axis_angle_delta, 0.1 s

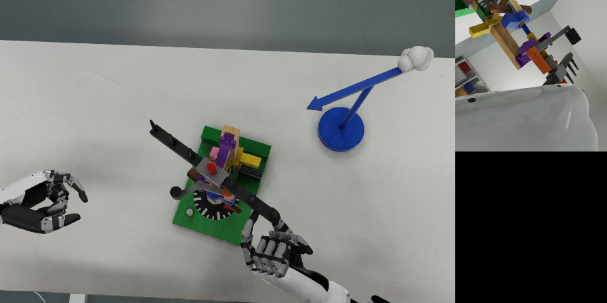R 316 -35 277, 88 46 -16, -30 77 57, 22, tips -42 132 183, -42 174 195, -48 131 147, -67 136 137, -87 143 129. L 315 246 225, -15 -99 5, 93 -16 -32, 23, tips 18 112 196, 17 171 199, 28 130 154, 49 134 148, 71 139 144. Camera 195 9 956, 30 2 -96, 6 -100 0

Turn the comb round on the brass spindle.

right position: 2.1 -1.3 0.0; rotation: -0.75 -0.64 -0.17 0.7; gripper: 2.9; thumb: 0.0 0.1 0.0; index: 0.0 -0.1 0.0
left position: 0.0 0.0 0.0; gripper: 2.9; thumb: 0.0 0.0 0.0; index: 0.0 0.0 0.0; middle: 0.0 0.0 0.0
